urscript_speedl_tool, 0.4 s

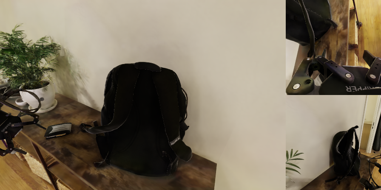R -367 410 355, 71 70 6, -38 46 -80, 88. Camera 554, 2 49 87, 100 -5 0

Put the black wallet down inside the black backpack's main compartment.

speedl(in_tool([-0.213, -0.056, 0.003, 0.36, 0.20, -0.92]), a=5)
rq_move(0)
